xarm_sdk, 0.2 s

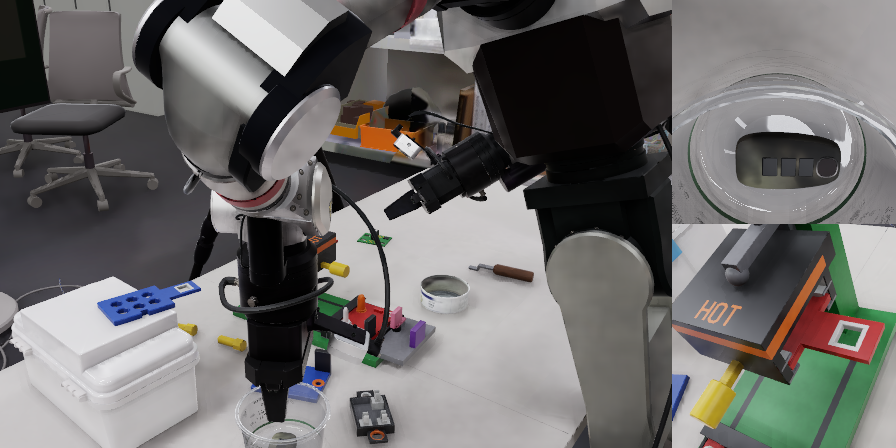R 239 -70 178, 61 61 -50, 52 -79 -34, 20. L 142 323 98, 0 0 -100, -53 85 0, 65. Camera -308 795 590, 56 -73 -39, -79 -61 0
right.set_servo_cartesian([239.2, -70.1, 178.3, -146.0, -52.8, 5.0])
right.set_gripper_position(197)
left.set_servo_cartesian([141.7, 322.6, 98.1, -179.9, 0.1, -147.7])
left.set_gripper_position(637)

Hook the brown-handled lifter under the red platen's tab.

right.set_servo_cartesian([239.1, -71.6, 177.9, -146.1, -52.8, 5.0])
right.set_gripper_position(200)
left.set_servo_cartesian([141.7, 322.6, 98.1, -180.0, 0.0, -147.6])
left.set_gripper_position(635)
